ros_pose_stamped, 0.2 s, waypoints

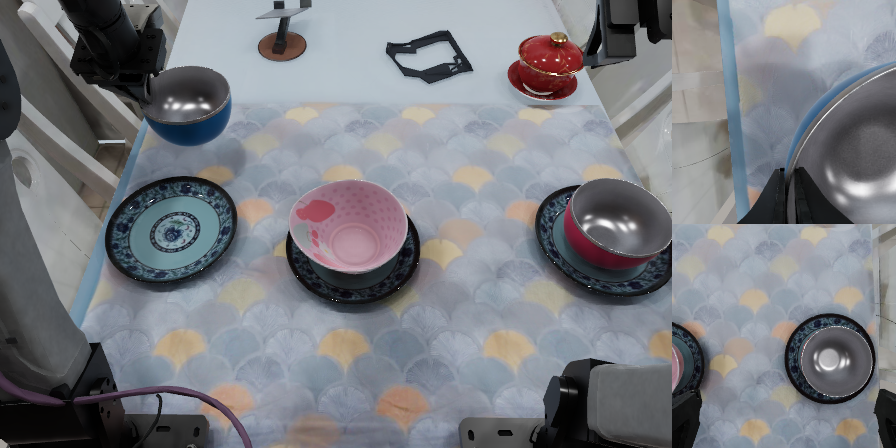R 274 -274 301, 46 0 -89, 0 -100 0, 90. L 430 265 128, 21 1 -98, 0 -100 -2, 4. Camera -86 -9 553, 58 2 -82, 1 -100 -1
right_pose: {position: {x: 0.2735, y: -0.2737, z: 0.3014}, orientation: {x: 0.972, y: 0.000, z: 0.236, w: 0.002}}
right_gripper: {position: 0.0896}
left_pose: {position: {x: 0.4298, y: 0.2650, z: 0.1276}, orientation: {x: -0.995, y: 0.003, z: -0.103, w: 0.008}}
left_gripper: {position: 0.0040}

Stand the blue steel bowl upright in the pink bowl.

left_pose: {position: {x: 0.4264, y: 0.2631, z: 0.1523}, orientation: {x: -0.993, y: -0.004, z: -0.119, w: 0.000}}
left_gripper: {position: 0.0000}
